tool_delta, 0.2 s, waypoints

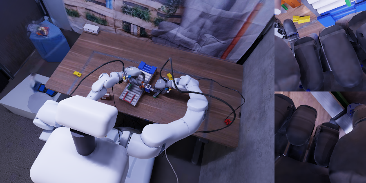R 169 1208 729, 18 97 19, 71 1 -70, 19, tips -47 -150 237, -45 -179 238, -19 -136 143, 4 -133 146, 21 -137 140. L 33 1085 725, 31 95 -1, 43 -13 89, 21, tips -79 150 215, -78 180 215, -35 142 113, -14 142 110, 7 145 107. Camera 1221, 0 86 51, 100 0 0

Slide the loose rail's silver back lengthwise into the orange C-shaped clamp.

R502500492500500500481m500500500 L500500500500500500503t500501500i500499500m500500500
